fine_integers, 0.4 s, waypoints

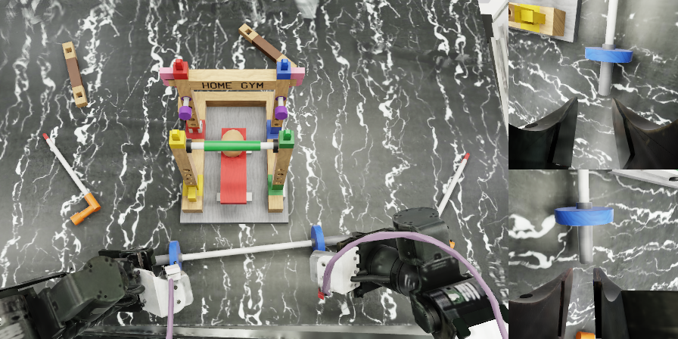R 205 -200 57, 35 52 -78, 88 11 47, 21. L 153 144 85, 48 -46 -75, -88 -25 -41, 33. Camera 61 -27 803, 34 0 -94, 4 -100 2
20537,-20002,5680,-17871,-23053,-10281,2089,15293,14358,8521,21949,-19114,11006,3286

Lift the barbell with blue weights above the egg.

20980,-19193,6256,-17030,-23237,-10904,1997,15424,14523,6827,21469,-20632,11351,3332
